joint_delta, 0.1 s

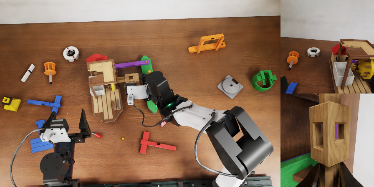R joints 34 106 51 20 9 -74, 411 2 99, 75 31 -58, 59 7 80, 20. L joints 3 1 1 -4 3 -5, 246 251 196, 100 0 -8, 1 -100 9, 95. Camera 19 32 914, 37 -2 -93, -4 -100 0

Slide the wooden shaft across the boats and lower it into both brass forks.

R497502505497493498480 L500500500500500500501
